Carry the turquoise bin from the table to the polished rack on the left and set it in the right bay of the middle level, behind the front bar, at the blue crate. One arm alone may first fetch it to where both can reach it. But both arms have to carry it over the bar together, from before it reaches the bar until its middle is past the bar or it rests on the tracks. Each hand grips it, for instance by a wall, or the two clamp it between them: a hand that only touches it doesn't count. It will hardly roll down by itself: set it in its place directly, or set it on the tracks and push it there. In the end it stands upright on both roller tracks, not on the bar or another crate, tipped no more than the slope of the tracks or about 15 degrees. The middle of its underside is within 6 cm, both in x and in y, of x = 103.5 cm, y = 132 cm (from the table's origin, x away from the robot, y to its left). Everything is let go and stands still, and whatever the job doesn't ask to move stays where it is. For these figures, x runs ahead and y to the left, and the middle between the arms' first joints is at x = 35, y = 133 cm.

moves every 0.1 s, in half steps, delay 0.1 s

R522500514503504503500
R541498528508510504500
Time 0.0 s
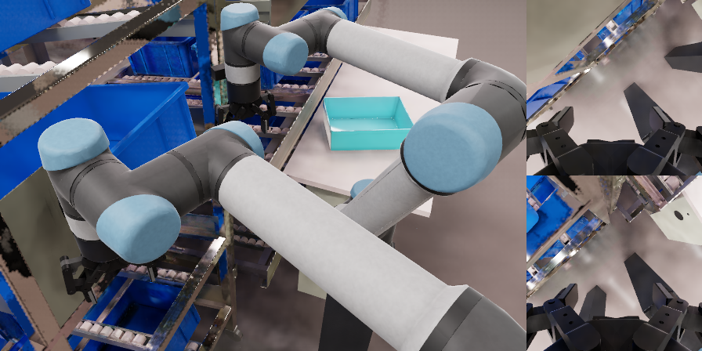C540 R489662473503600499590498544085 L441655360500600503590499544085

R584498553515518507500
R619500575522526509500
R654502597527534512500
R679504612532540514500
R696508620536542513500
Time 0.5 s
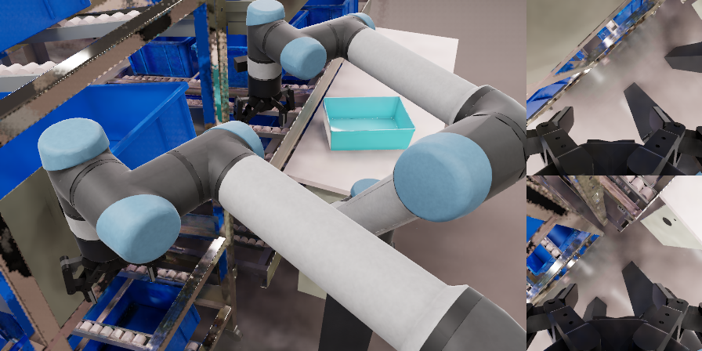C540 R505661484498600509594499533085 L441655360500600503590499544085

R705510626538544512500
R710514628541544509500
R712518628541542507500
R712522629542542505500
R714524629541542503500
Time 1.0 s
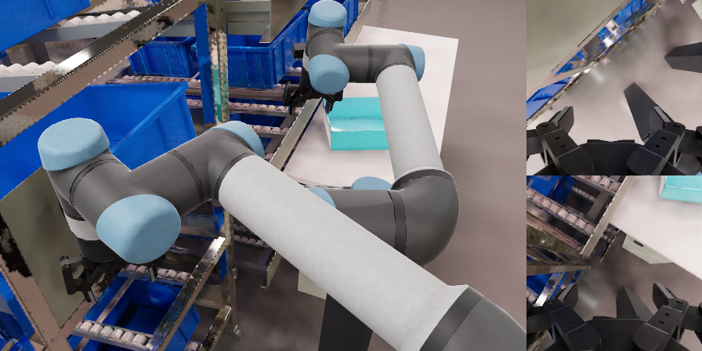C540 R535662504496595530599501511085 L441655360500600503590499544085

R714526629542540500500
R714528629542540498500
R716532628543540496500
R716536628542540494500
R710538624540538493500
